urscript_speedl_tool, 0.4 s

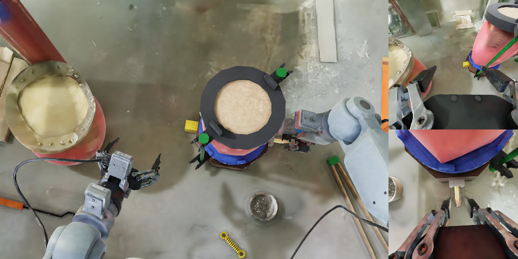R 254 1220 258, -30 95 5, 15 0 99, 33. L -125 1001 200, 30 57 77, 93 -1 -36, 101. Camera 1247, 0 97 23, 100 0 0

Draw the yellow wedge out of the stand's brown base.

speedl(in_tool([-0.014, 0.003, -0.072, 0.00, 0.02, -0.01]), a=5) # right
rq_move(171) # right
speedl(in_tool([-0.004, 0.004, 0.020, -0.15, -0.08, 0.17]), a=5) # left
rq_move(102) # left
